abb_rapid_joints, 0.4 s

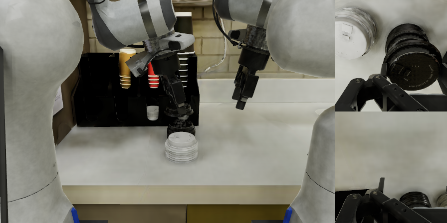R joints -10 0 13 -149 28 148 -107, 440 -179 102, 3 24 -97, -100 9 0, 87. L joints -25 3 -3 -148 -32 157 75, 422 -6 96, 7 -25 -96, 97 25 0, 76. Camera -322 14 352, 94 1 -34, 1 -100 -1
T_ROB_R: MoveAbsJ [-9.8,-0.4,12.7,-148.8,28.0,148.2,-107.3], vmax, fine, tool0;
T_ROB_R: g_MoveTo 87.1;
T_ROB_L: MoveAbsJ [-25.5,3.0,-2.9,-147.6,-32.1,157.5,75.3], vmax, fine, tool0;
T_ROB_L: g_MoveTo 75.9;

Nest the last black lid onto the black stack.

T_ROB_R: g_MoveTo 87.6;
T_ROB_L: MoveAbsJ [-26.2,6.1,-3.6,-146.5,-31.3,159.6,72.7], vmax, fine, tool0;
T_ROB_L: g_MoveTo 36.4;
